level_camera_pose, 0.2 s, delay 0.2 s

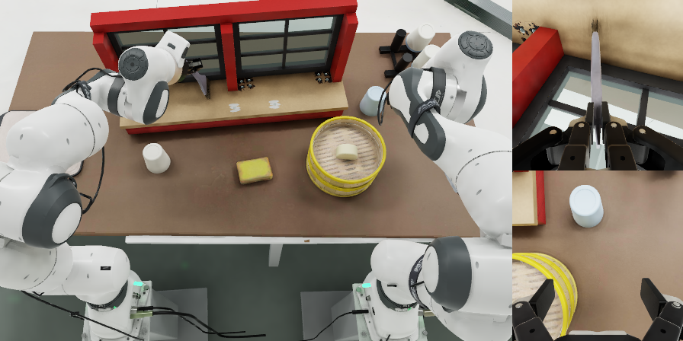R 418 929 635, -2 96 27, 100 0 7, 88. L -203 945 772, 20 78 59, -95 31 -9, 11. Camera 1135, -1 91 42, 100 1 0
R604732409498596527600500507088 L449736443520578559405531491011

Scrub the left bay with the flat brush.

L466741447520580557405531491000
